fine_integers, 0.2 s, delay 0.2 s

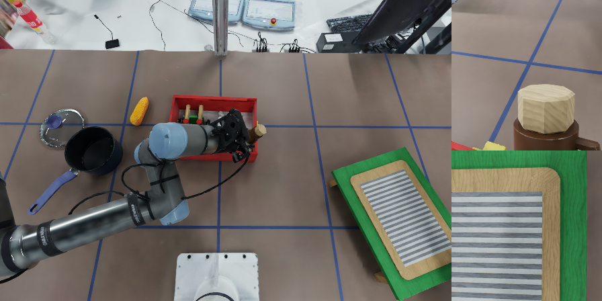R 265 -674 252, -3 8 -100, 30 -95 -8, 43. L 467 -99 165, 32 -66 -68, -94 -33 -12, 54. Camera 188 -20 788, 36 -1 -93, 0 -100 1
26494,-67442,25211,-30214,-4725,235,4328,46703,-9926,16495,20682,-15555,9994,5430

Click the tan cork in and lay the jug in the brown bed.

26497,-67426,25208,-30213,-4732,233,4358,49601,-10201,14183,18825,-20867,9890,1476
